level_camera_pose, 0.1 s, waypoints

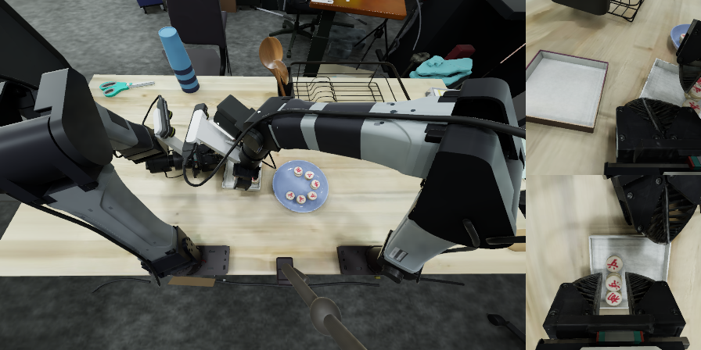R -63 486 212, -32 95 1, 4 1 100, 34. L -113 495 287, 90 30 31, 36 -12 -92, 0. Camera 525, 1 92 40, 100 -2 0
R484621303468595501504501600034 L472624322590530531536488408000

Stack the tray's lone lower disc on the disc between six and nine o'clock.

R482621304467594503506498600033 L472625321589533530536486408000
